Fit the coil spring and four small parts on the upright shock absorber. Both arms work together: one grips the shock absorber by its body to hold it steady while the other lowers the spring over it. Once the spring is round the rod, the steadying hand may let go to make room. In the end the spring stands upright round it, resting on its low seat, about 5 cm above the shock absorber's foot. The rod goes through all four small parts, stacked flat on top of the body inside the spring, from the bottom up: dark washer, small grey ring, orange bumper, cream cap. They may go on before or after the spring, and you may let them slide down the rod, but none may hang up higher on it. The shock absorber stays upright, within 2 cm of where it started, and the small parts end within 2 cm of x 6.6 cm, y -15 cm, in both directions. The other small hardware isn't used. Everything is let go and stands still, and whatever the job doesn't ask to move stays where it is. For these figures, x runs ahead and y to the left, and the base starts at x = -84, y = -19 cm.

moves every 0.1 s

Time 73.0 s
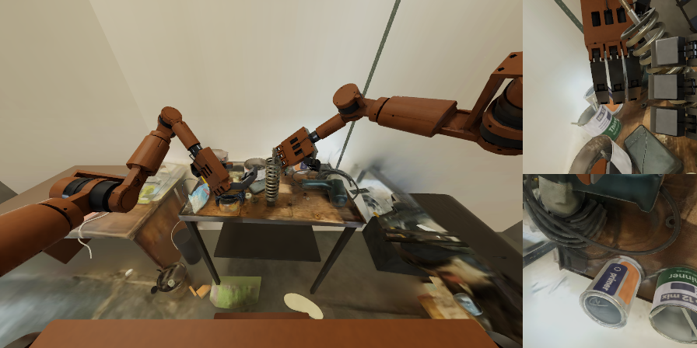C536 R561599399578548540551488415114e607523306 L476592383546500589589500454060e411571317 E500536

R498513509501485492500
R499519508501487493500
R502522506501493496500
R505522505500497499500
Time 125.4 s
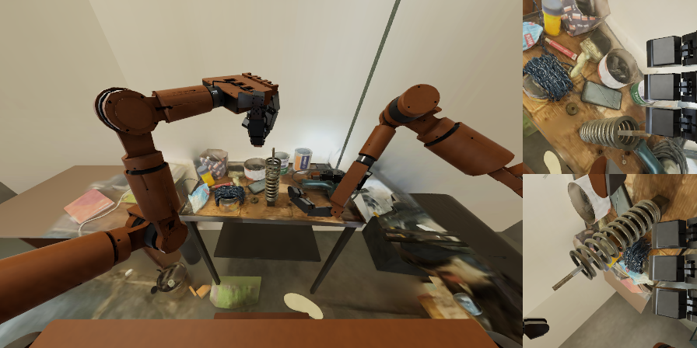C536 R549588355445499583583500555059e647551303 L501547357488599502486497599054e444590302 E500536

hold
hold
hold
hold
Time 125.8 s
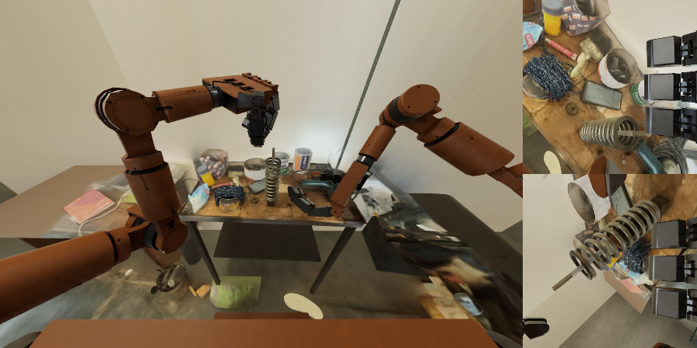C536 R549588355445499583583500555059e647551303 L501547357488599502486497599054e444590302 E500536

hold
hold
hold
hold
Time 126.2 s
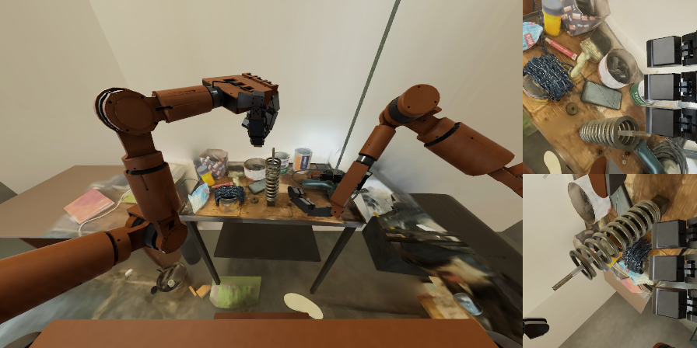C536 R549588355445499583583500555059e647551303 L501547357488599502486497599054e444590302 E500536

hold
hold
hold
hold
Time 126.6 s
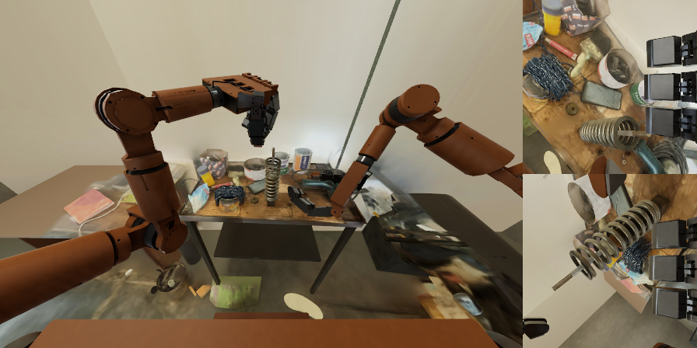C536 R549588355445499583583500555059e647551303 L501547357488599502486497599054e444590302 E500536

done
